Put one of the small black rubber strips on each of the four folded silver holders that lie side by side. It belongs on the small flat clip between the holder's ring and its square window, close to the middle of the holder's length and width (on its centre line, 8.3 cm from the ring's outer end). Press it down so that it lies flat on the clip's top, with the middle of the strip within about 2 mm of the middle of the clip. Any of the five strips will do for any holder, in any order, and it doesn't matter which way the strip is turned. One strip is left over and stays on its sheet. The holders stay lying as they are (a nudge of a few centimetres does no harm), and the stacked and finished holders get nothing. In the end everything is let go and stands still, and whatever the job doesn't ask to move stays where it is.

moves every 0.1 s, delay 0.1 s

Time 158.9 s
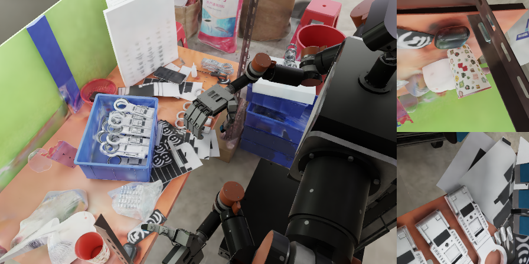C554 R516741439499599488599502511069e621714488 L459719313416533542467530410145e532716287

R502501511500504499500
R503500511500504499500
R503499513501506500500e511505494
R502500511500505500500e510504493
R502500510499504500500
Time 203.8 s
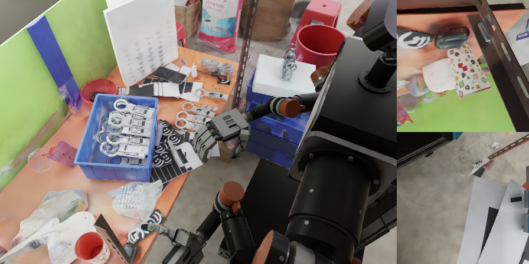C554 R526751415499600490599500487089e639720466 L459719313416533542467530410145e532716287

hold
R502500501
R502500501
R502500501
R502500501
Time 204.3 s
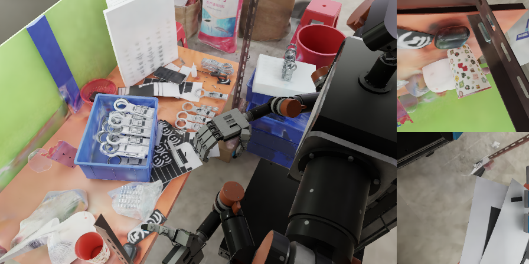C554 R527751415499600490599500487089e640721467 L459719313416533542467530410145e532716287

hold
R502501501
R502500501
R502500501
R502500501
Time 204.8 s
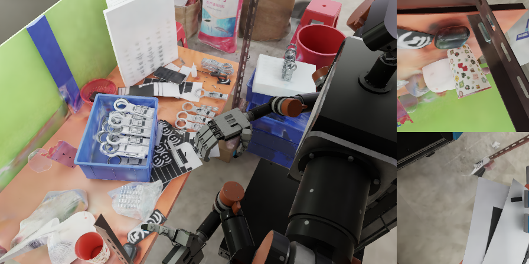C554 R528751416499600490599500487089e641721467 L459719313416533542467530410145e532716287

R502501501
hold
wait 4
R500499500
R500497500
R499498500
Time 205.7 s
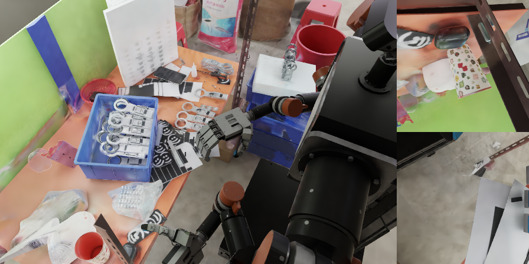C554 R528751416499600491599500487089e641721467 L459719313416533542467530410145e532716287

R499500500
R501501501
R502500501
hold
R502500501
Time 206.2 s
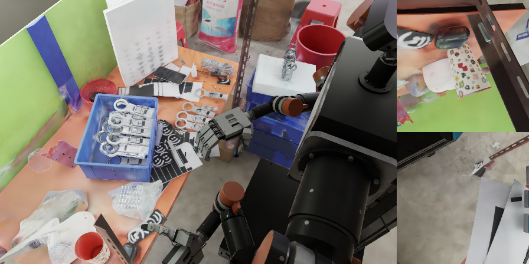C554 R528751416499600490599500487089e642721467 L459719313416533542467530410145e532716287

R502500501
R502500501
R502500501
R502500502
hold
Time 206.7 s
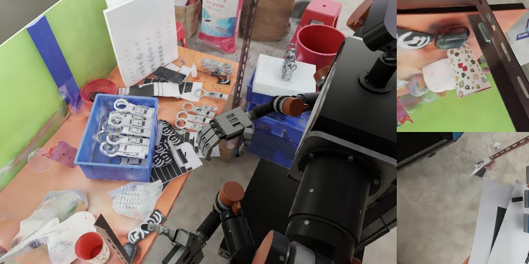C554 R530751417499600490599500487089e643721468 L459719313416533542467530410145e532716287

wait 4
R501500500
R502500501
R502500501
R502500501
R502500501
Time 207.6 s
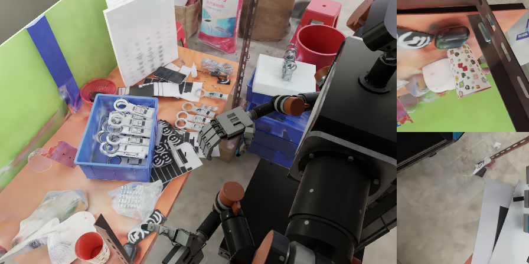C554 R530751417499600490599500487089e644721468 L459719313416533542467530410145e532716287

R503500501
hold
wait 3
R499500500
R498500499
R497500499
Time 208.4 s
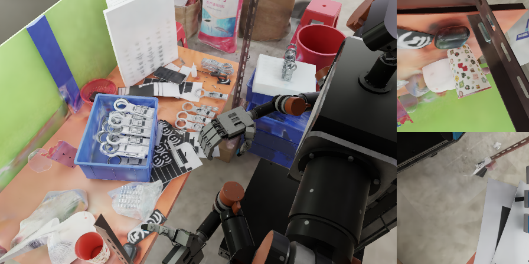C554 R531751417499600490599500487089e644721468 L459719313416533542467530410145e532716287

R497500499
R498500499
hold
R499501499
hold
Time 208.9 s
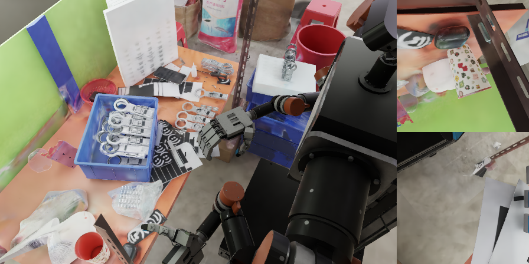C554 R530751417499600490599500487089e643721468 L459719313416533542467530410145e532716287

hold
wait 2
R501500501
R502500501
R502500501
R502500501
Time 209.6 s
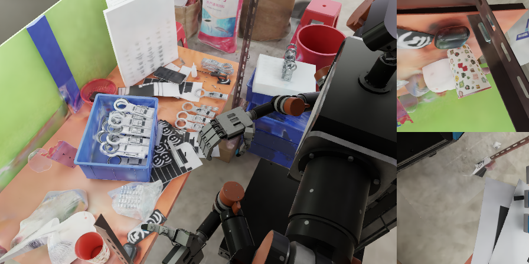C554 R530751417499600490599500487089e644721468 L459719313416533542467530410145e532716287

R502500501
R502501501
hold
hold
hold
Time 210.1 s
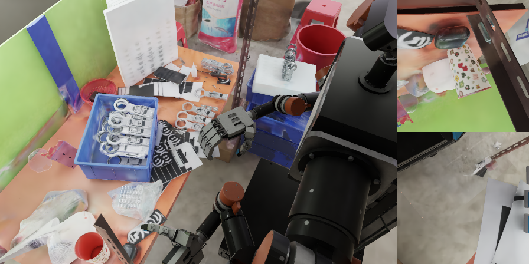C554 R531751417499600490599500487089e644721468 L459719313416533542467530410145e532716287

hold
hold
R501500500
R502500501
R502500501
R501500501
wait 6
R501500501
R502500501
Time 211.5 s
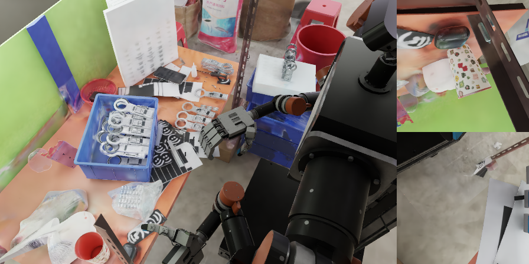C554 R532751418499600490599500487089e645721469 L459719313416533542467530410145e532716287

R502500501
hold
hold
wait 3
R500498500
R500497499
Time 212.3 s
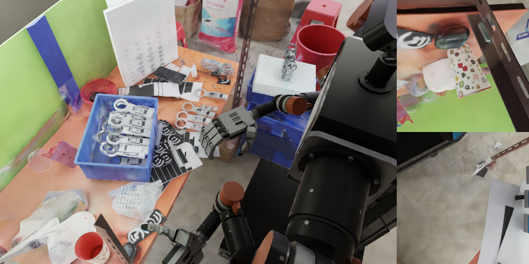C554 R532751418499600491599500487089e645722470 L459719313416533542467530410145e532716287

R500498498500499501500
R501499498500498502500
R502500499500497503500
R501500499500498502500
R501501500501498501500
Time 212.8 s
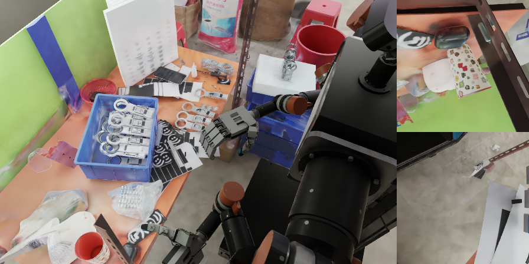C554 R533750417496599490599503490089e645722473 L459719313416533542467530410145e532716287

R502501499
R502501499500499501500
R501500498
R501501499500499502500
R502501499
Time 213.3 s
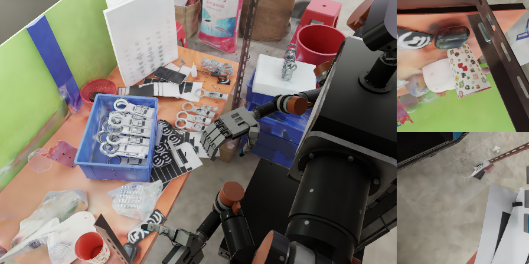C554 R534751417494599490600505492089e645722476 L459719313416533542467530410145e532716287

R502501499500498501500
R502500498
hold
hold
hold
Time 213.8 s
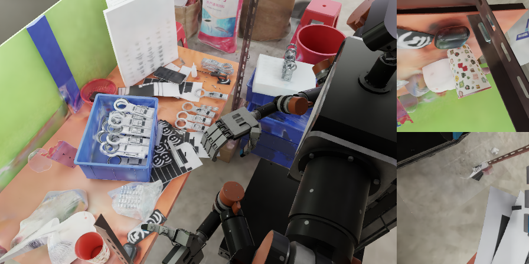C554 R534751416493599490600506494090e645722479 L459719313416533542467530410145e532716287

hold
R501501501
R503501501501499501500
R504500501
R503500502
R502501502500499500500
R502500501
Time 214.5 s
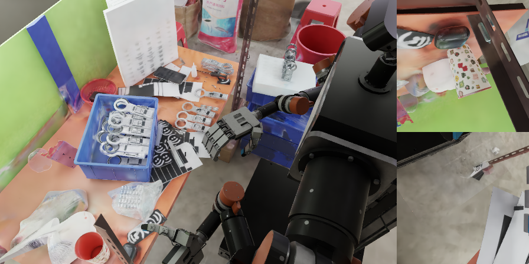C554 R536751417493599490600507496090e645722481 L459719313416533542467530410145e532716287

R502500501
R503500501
R503500501500499500500
hold
R501501501
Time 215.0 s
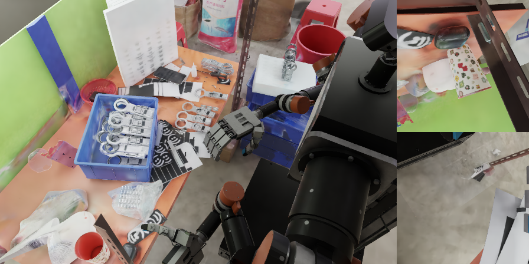C554 R537751417493599490600507497090e646722483 L459719313416533542467530410145e532716287

hold
R502501501
R502501501
R502501501
R502501501
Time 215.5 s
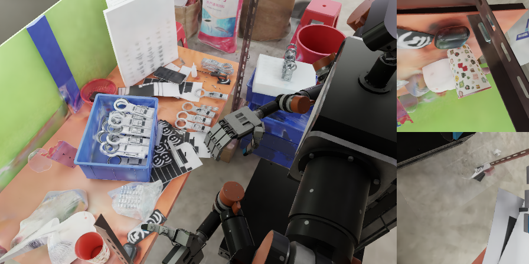C554 R538752418492599490600507497090e646722484 L459719313416533542467530410145e532716287

hold
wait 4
R501500500
R501501499
hold
hold
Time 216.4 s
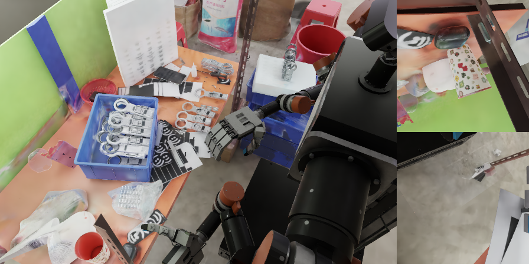C554 R538752418493599490600507497090e647722484 L459719313416533542467530410145e532716287

hold
hold
hold
R500501501
R500502500
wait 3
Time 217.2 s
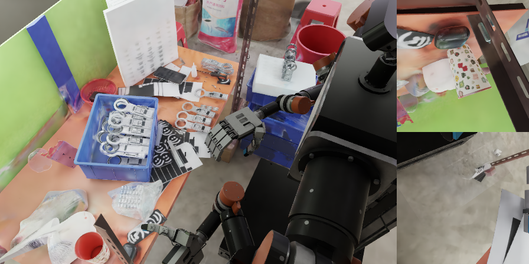C554 R538753418493599490600507497090e647722485 L459719313416533542467530410145e532716287

hold
hold
R500500501
hold
R500501500
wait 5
R500501500
hold
R500501500
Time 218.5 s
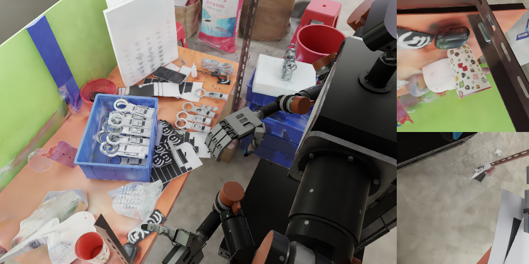C554 R538753418493599490600507497090e646721485 L459719313416533542467530410145e532716287

R500502500
hold
hold
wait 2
R500499500
R500498500
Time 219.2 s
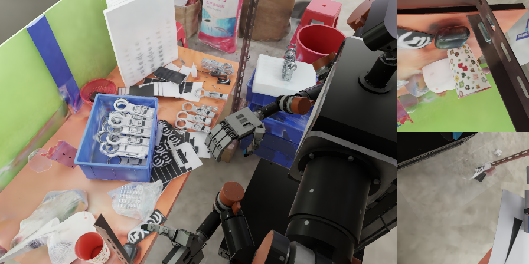C554 R538753418493599490600507497090e646721485 L459719313416533542467530410145e532716287

hold
R499499500
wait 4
R500501500
hold
R500501500
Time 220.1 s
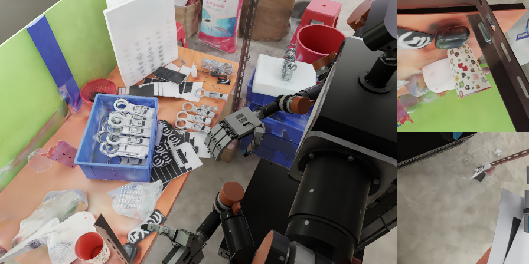C554 R538753418492599490600507497090e646721485 L459719313416533542467530410145e532716287

R500502500
R500501500
hold
R500500501
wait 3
R500501500
hold
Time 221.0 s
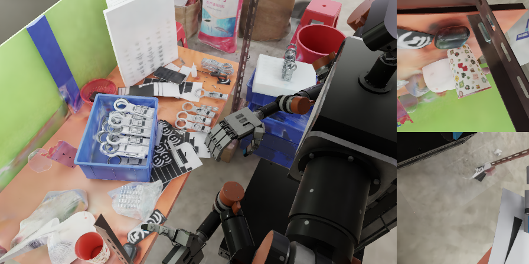C554 R538754418493599490600507497090e646721485 L459719313416533542467530410145e532716287

hold
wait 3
R498500498
R496500497
R497499498
R498499499500500500493
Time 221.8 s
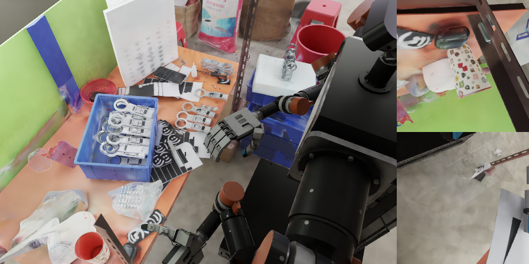C554 R537754417493599490600507497090e645721485 L459719313416533542467530410145e532716287

R497500498500500500493
R498500499
R498499499
R497499498
R497500498
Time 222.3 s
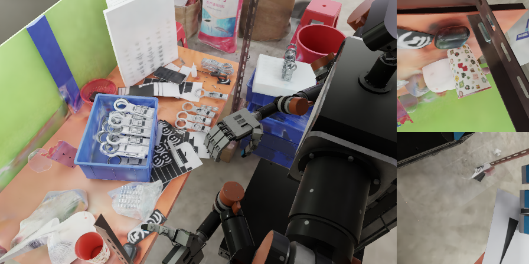C554 R536753416493599490600507497081e644721484 L459719313416533542467530410145e532716287

R497500499500500500494
R498500499500500500494
R498500499
R498500499
R498500499
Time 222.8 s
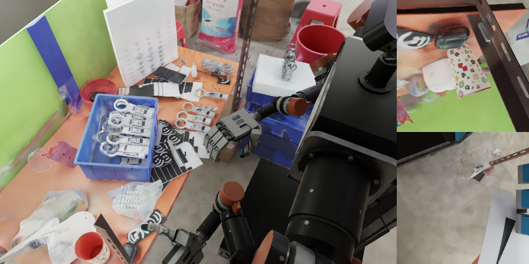C554 R535753416493599490600507497074e643721483 L459719313416533542467530410145e532716287

R498500498
R498500498
hold
R498500499500500500494
R498500499500500500494
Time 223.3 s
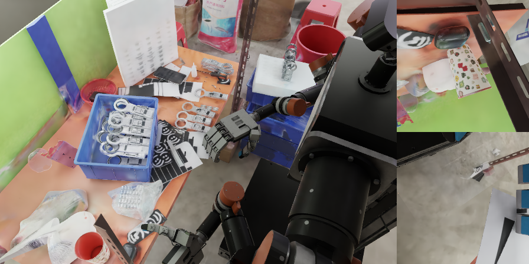C554 R534753415493599490600507497073e642721483 L459719313416533542467530410145e532716287

R498499499
R498500499
hold
Re502501495
Re502501495
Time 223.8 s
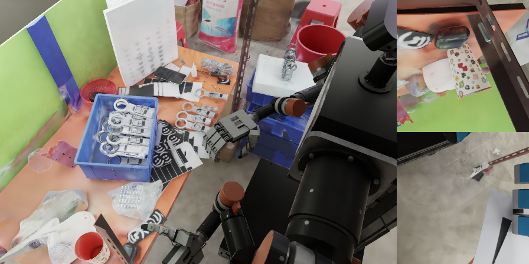C554 R533754415492599492600508497067e641721482 L459719313416533542467530410145e532716287

R500498499
hold
hold
hold
hold
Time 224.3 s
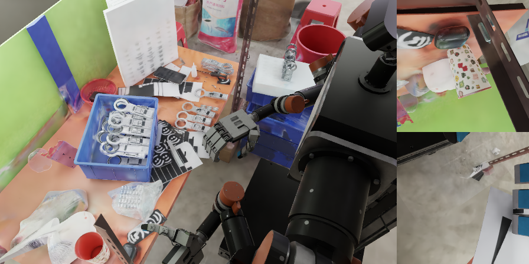C554 R533753415493599491600507497067e641721481 L459719313416533542467530410145e532716287

hold
hold
R500499500
R500498500
R500497500
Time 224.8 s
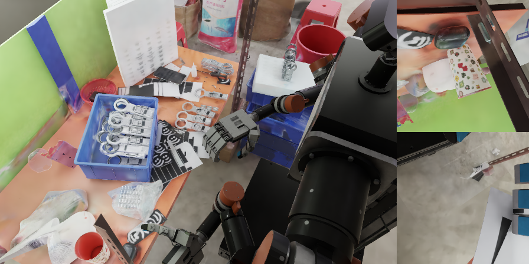C554 R533753415493599490600507497067e642721481 L459719313416533542467530410145e532716287

R500497500
R500497500
R500496500
R500498500
hold
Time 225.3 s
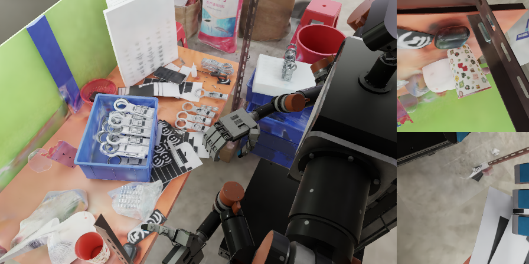C554 R533752415493599490600507497067e642721480 L459719313416533542467530410145e532716287

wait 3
R500496501
R499493502
R498490504
R498488506
R498488505
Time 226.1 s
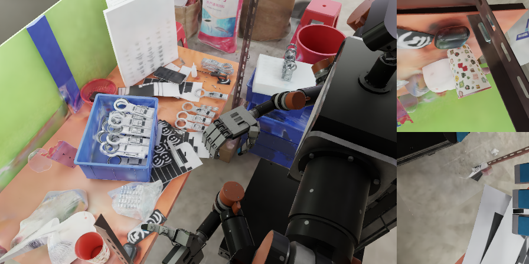C554 R532748417493599490600507497067e642721478 L459719313416533542467530410145e532716287

R497490506
R497490508
R496490509
R495494511500501500500
R495497513e498499503
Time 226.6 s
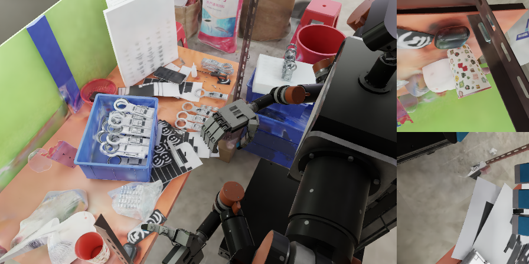C554 R531743421493599490600507496068e642721479 L459719313416533542467530410145e532716287

R496498510
R496498510499501499500
R495500512
R495500513
R495500513
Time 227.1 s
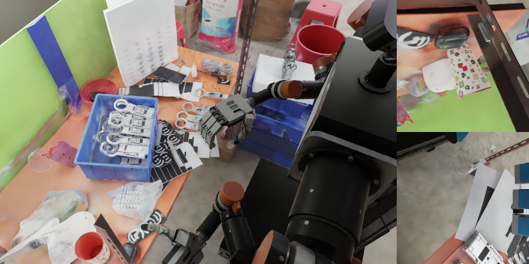C554 R528742427494599490600506495068e640721482 L459719313416533542467530410145e532716287

R495500513499501500500
R495499514
R497500509
R497500509
R496500511
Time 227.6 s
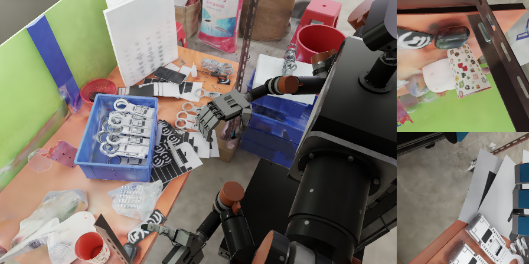C554 R526742433494599489600506494068e639720488 L459719313416533542467530410145e532716287

R495500513500501499500
R496500510e498499502
R496499510
R495499512
R495500513499501500500
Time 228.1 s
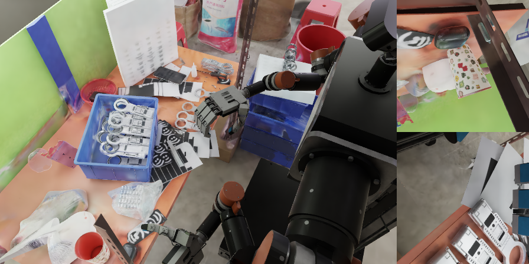C554 R524742439494599488600505494068e637718492 L459719313416533542467530410145e532716287

R496500509
R496500510
R496500512
R495500514e497498505
R497500509e498499500
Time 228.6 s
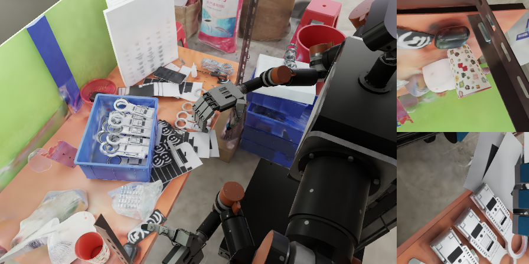C554 R522742445494599488600505493068e635717497 L459719313416533542467530410145e532716287

R497499507499501499500
R496500510
R495499511
R497499508
R497500507499500500500
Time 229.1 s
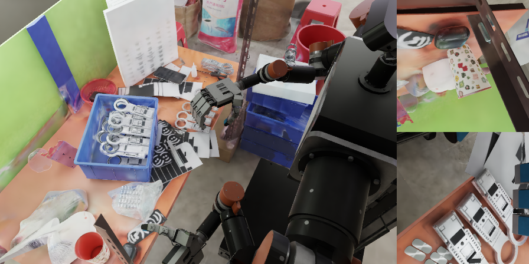C554 R520742449495599487600504492068e634716499 L459719313416533542467530410145e532716287

R497501508
R497501508
R498501507
R498500505
R498501505500501500500
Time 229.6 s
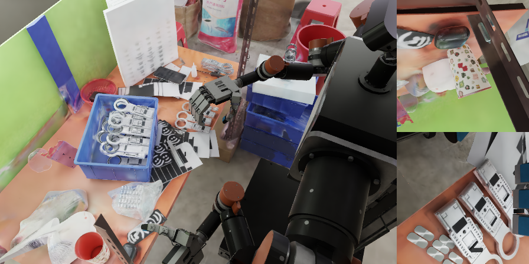C554 R518742453495599486600504492068e633714502 L459719313416533542467530410145e532716287

R498502505
R499502504
R499501504
R499501504
R498501503
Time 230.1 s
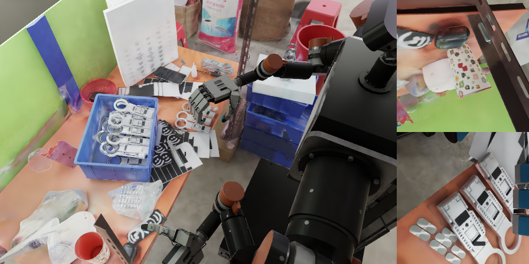C554 R518743455495599487600504491068e633714503 L459719313416533542467530410145e532716287

R499501502
R499501502
R499501503
R499501503499500499500
R499501502
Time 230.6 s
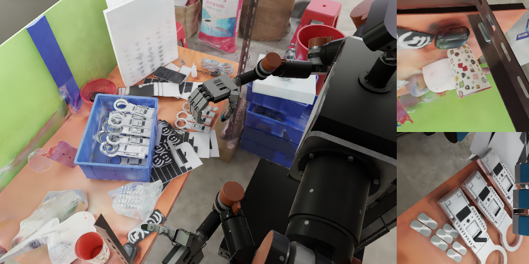C554 R517744456495599486600503491068e632714503 L459719313416533542467530410145e532716287

R499500502e500502496
R499501502e501502496
hold
R500501502
hold
